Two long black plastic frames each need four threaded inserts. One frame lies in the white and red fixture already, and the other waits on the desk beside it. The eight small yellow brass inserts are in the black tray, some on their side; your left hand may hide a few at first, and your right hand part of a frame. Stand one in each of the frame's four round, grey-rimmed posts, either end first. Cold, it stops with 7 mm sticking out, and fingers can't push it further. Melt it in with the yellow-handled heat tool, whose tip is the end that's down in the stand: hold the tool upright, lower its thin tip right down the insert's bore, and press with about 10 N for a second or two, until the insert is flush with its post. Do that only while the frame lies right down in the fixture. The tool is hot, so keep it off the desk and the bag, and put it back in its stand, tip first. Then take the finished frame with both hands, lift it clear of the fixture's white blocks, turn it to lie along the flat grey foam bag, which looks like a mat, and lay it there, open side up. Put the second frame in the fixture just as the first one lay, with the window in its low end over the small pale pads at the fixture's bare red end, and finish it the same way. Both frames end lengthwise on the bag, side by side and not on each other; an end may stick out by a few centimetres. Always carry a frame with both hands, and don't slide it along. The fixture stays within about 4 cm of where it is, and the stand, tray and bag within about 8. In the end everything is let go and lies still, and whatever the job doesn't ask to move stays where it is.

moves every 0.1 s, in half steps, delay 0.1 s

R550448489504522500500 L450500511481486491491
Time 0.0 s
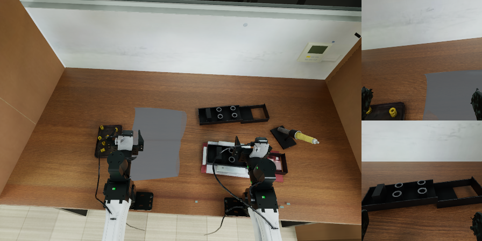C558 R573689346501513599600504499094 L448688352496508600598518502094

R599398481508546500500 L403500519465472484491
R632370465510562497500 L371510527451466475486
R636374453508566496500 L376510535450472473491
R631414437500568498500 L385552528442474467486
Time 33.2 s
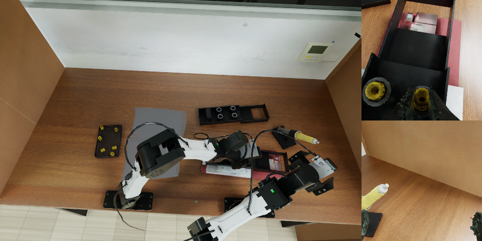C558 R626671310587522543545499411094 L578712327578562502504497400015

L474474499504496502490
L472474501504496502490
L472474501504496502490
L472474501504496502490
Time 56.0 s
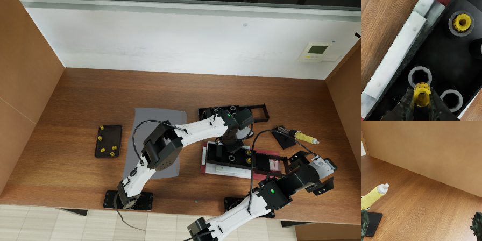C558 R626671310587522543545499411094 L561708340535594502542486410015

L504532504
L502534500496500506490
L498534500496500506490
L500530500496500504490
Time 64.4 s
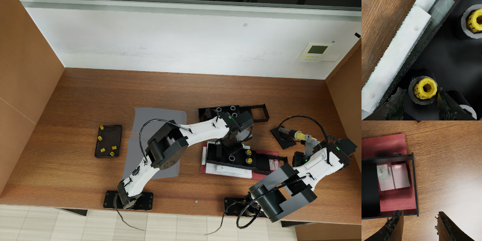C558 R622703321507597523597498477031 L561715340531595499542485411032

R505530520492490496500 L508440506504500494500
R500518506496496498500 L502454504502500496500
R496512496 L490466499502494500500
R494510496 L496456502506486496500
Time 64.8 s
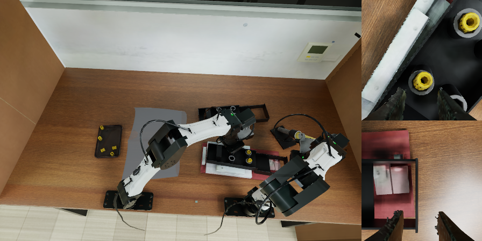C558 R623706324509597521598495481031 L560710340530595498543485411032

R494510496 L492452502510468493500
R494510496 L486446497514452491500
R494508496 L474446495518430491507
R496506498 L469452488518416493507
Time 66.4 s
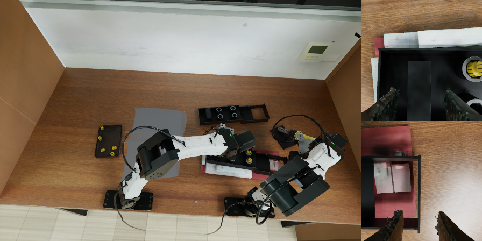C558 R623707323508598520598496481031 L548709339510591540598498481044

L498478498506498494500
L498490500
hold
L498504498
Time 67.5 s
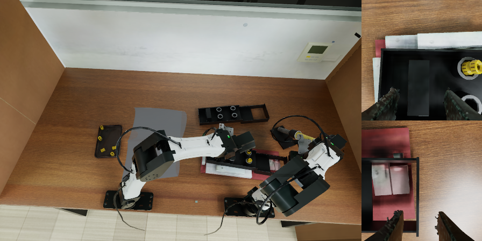C558 R623710324509597521598495482031 L548709339513589543598495482044

R492556498 L494548500
R496550500 L496538502
R498546498 L498532502
R498528498 L498528502496500506500
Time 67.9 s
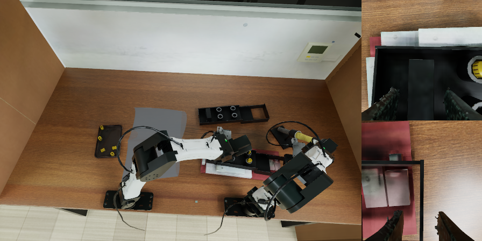C558 R622719324509597521598495482031 L548713339514589543598493481044

R500512498 L498526502496500506500
R502500502 L498526502496500506500
R504498504 L498526502496500506500
R504498504500500500469 L498526502496500506460
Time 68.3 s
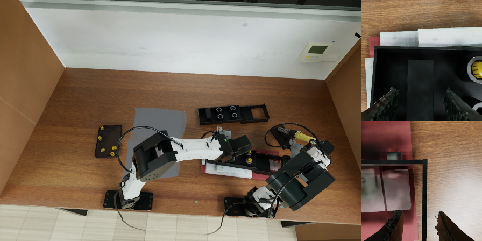C558 R622721324508598520598496481031 L548713339514589544598493481044

R506496502500500500469 L498526502496500506460
R506496502500500498491 L500520502496500506479
R500496504 L502518500496502504479
R500496502 L504518500496502504479
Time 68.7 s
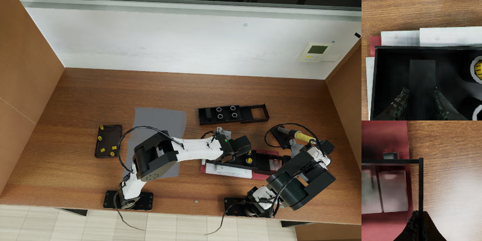C558 R623721324509598520598495482003 L547714339513589544598494482023

R500496502 L502520500
R502496504 L504518498
R502494504 L504518498
R502494504 L504518498
R502494504 L504518498
R502494504 L504518498
R502496504 L504518498
R502496504 L502518500
R502496504 L502518500
R502496504 L504520498
R502496504 L504520498
R502496504 L504518498
R502496504 L504518498
R502496504 L504520498
R502498502 L504520498
L502520498
L502520500
L502520500
R500486500 L502496500
R500474500 L502474500
R500474504506500502498 L500468498500502504490
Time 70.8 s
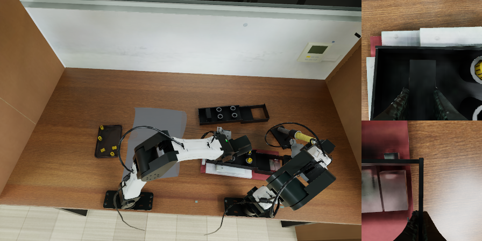C558 R623720324508598518598495482003 L547713339512590543598495482023

R499480510512498501498 L502468496506498502490
R497486514516496501498 L498470494510496503490
R495488518518492503498 L494470494514494503490
R491490520520490505498 L493470490516492503490
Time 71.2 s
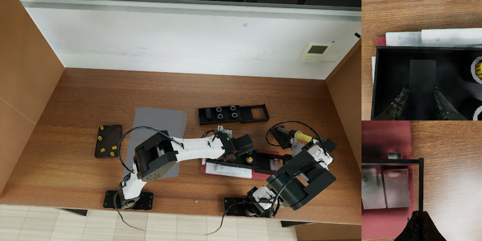C558 R622719324507598519599497483003 L547711338510589544599497483023

R491492520522490505498 L493468490518490503490
R489494517520492505498 L496470494514494503490
R489494513516496505498 L496474498510496501490
R490496507512498505498 L498478500506498502490
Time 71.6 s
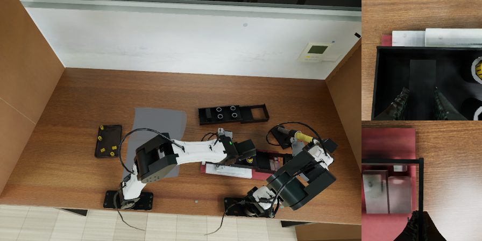C558 R622719326505597524599498487003 L547710337507587549599499487023

R490498505510498505498 L498480498
R490498505510498505498 L498482500
R492498502510498503498 L500484498
R492498500508498504498 L500486498
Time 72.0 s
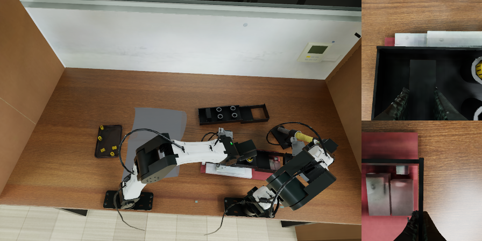C558 R622718327504596527599499487003 L546708337506586551599501487023

R492500500506498502498 L500490498
R494500500 L500494498
R494500502 L500496498
R496500502 L502496500
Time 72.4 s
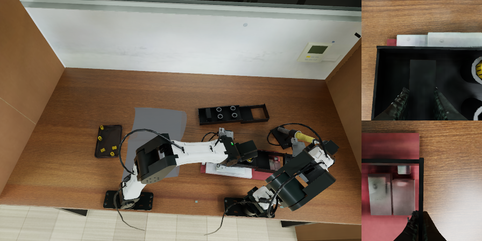C558 R622718327503596528599500487003 L546707337505585552599502487023

R496500502
R496500502
hold
L504498498
L504498498
L504498498
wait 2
R498510498 L500508498
R498518496 L498518496502500500490
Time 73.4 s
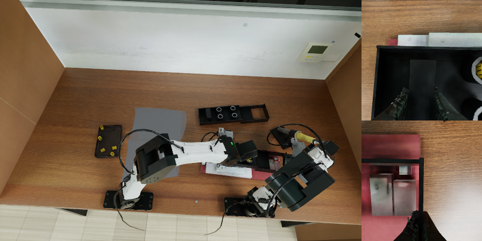C558 R621718327504595530599500487003 L546707337505585552599502487023

R496524494500500500498 L496526492
R495528490 L493532490
R495530488 L493532488
R495528488496498500498 L493532486502498500490
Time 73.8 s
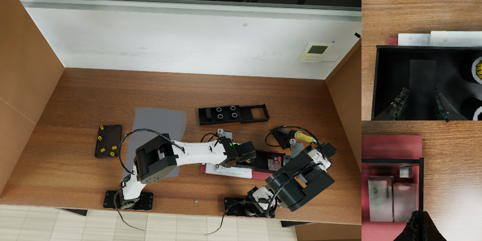C558 R621721327504595532599500487003 L545710337505585552599502487023

R496522492 L495526490
R498518496 L496520496
R498514502 L498516502
R500514504494500502498 L498516506
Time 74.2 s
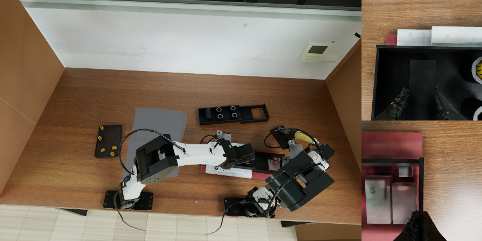C558 R621722327505594533599499488003 L545711337505585552599501488023

R502516506494500502498 L499516510
R502516508494502502498 L501516512
R503516510492502502498 L503516512
R505514510492502502498 L503518514
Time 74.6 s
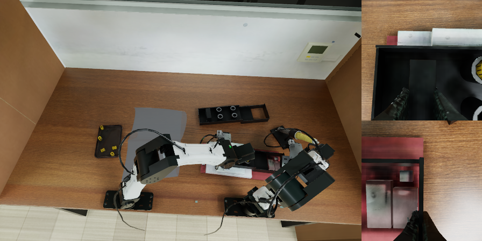C558 R621722328504594534599500488003 L545711337505585553599501489023

R507514510492502502498 L505518514
R508512508492502500498 L507518514
R508510506490502501498 L507516510
R510508503492502500498 L506514508
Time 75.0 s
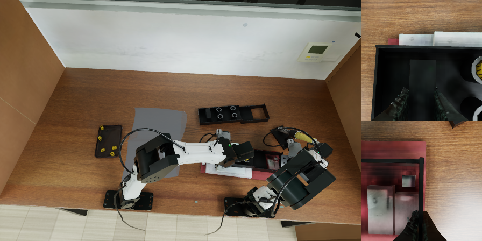C558 R620723330504594534599501488003 L545712338505585553599502488023

R510514501494502500498 L506520504504502502490
R508518500496502500498 L506526502506502500490
R506524498498502500498 L504530500508502500490
R504528496500502500498 L500532500510500501490
R500526496 L498524502510500503490
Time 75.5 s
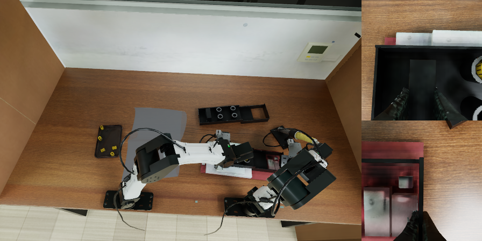C558 R621724330505593536599499488003 L545714338506585553599500488023

R500520496 L498520502508500504490
R502518496494502502498 L500518504506500504490
R502518496494502502498 L500518504506500504490
R504518496496502502498 L502518502508500504490
R508518494 L506518502508500504490
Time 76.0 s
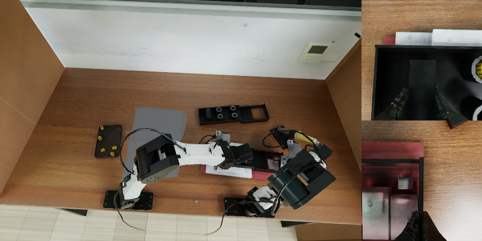C558 R621725330505593537599499489003 L545714338506584554599500489023

R512516493 L508514502508500504490
R512514493496504504498 L510512501508500504490
R514512493 L514510501508502504490
R516510491 L518510501508502504490
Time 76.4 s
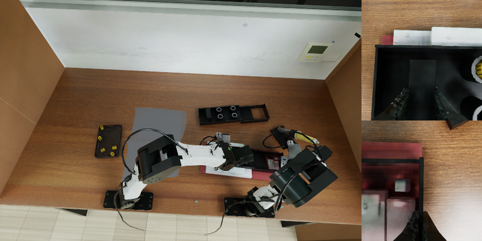C558 R621726330504592538599500489003 L546715338506583555599500489023

R520508491494504500498 L520508501506502504490
R522506491494502500498 L522508499506500502490
R518506493494502500498 L518508499506500502490
R512506493494502500498 L512508499506500502490
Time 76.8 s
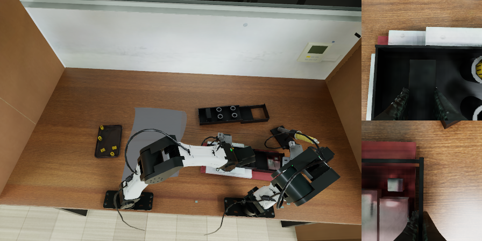C558 R623726330504592539599500489003 L547716338506583555599500489023

R502506492494502500498 L504506500506500504490
R498508492494502500498 L498508498506500504490
R498508492494504500498 L498508498506500504490
R497508490494504500498 L498508498506500504490
R499508488492504502498 L498508498
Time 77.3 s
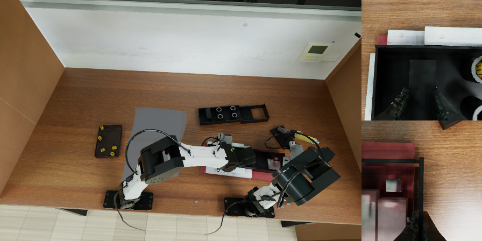C558 R623726330504592539599500489003 L547715337506583556599500489023

R499508486492504502498 L498508498
R499508488492504500498 L498508498
R499508488492504500498 L498508500
R499508486492506500498 L498508500
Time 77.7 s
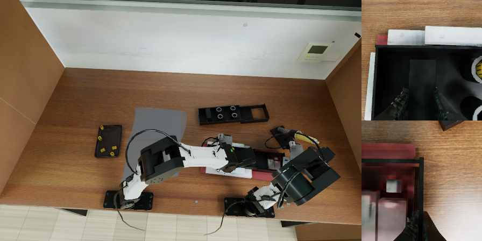C558 R623726330504592540599500490003 L547716337506582556599500490023

R499508486492506502498 L498508500
R501508488492506500498 L498508500
R503506490494506500498 L498508500
R503506490494504500498 L498508500
R503506490494504500498 L498508500
R501506490494504500498 L498508500
R502506492494504500498 L498508500
R502506492494504500498 L498506500
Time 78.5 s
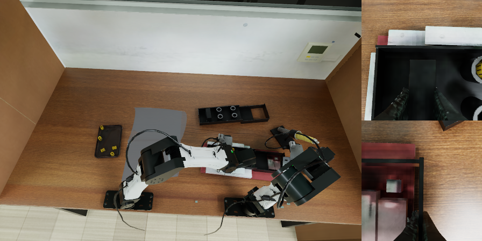C558 R623726330504592540599500490003 L547716337505582557599501490023

R502506492496504500498 L498506500
R502506492496504500498 L498506500
R502506492496504500498 L498506500
R500506494 L498506500
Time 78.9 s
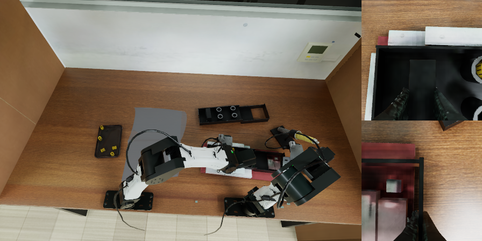C558 R623726330504592539599500489003 L547716337505581558599501489023

R500504494 L498506500
R500504494 L498506500
R502504494 L498506500
R500504494 L498506500
R500504494 L498506500
R500504496 L498506500
R500504496 L498506500
R500504496 L498506498
R500504496 L498506498
R500504496 L498506498
R500504496498502500528 L498506498498502500524
R500504496498502500528 L498506498498502500524
R500498504502494498517 L496506498498500502518
R493492518510484501500 L488498505
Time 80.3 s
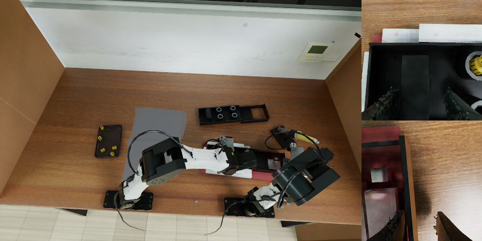C558 R625728326508594532598498480029 L549717336507581559599501488045

R491490520512482501500 L488496507
R491490522512482501500 L492496506
R491492522512484501500 L496496504
R491492520510488503500 L498496504
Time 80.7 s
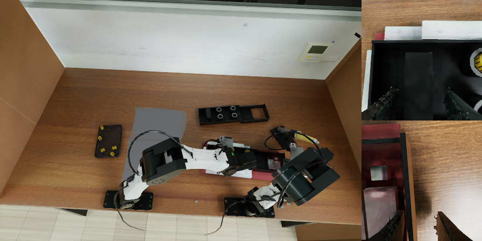C558 R624728326508594532599497483029 L548717336505581558599502488045

R493492518510492503500 L498496504
R495492516510494503500 L498496504
R495472514508496504500 L500472504
R495454512506498504500 L500448502
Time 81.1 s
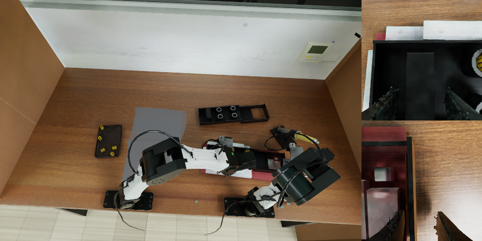C558 R624727327507594534599498487029 L547717336504581558599503488045

R497436512506500502500 L518434507500498494500
R511422511506500492500 L541424512499494486500
R535408516505502482500 L557440519497488484500
R537408512505502480500 L567468520495482486500
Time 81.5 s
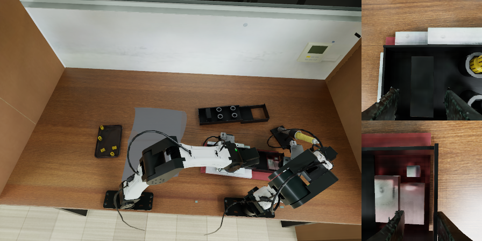C558 R619719328497593536599508488029 L549708337502583556599505490045

R534434508503502480500 L569498522491478490500
R532458504501504480500 L567512520490476495500
R530474500497504482500 L561510519492478492495
R528478499497504484500 L559508517495480488495
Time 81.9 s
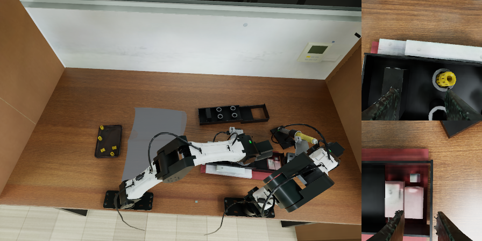C558 R620714329498592538599507489029 L557708340496585553600505499044

R530478500497504484500 L539516510497486490500
R530478500497504482500 L524526505500492492500
R526482497497504484500 L512528503500496494500
R518490495495504490500 L510528503
